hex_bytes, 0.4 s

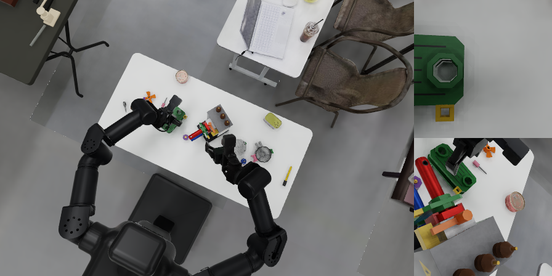R 37 1078 81, -32 74 59, 95 26 18, 69. L -191 1309 248, 16 97 20, 79 0 -62, 102. Camera 1383, 0 100 10, 100 0 0

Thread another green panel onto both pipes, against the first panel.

80080080080080080058E8027E89258147EF8330C7
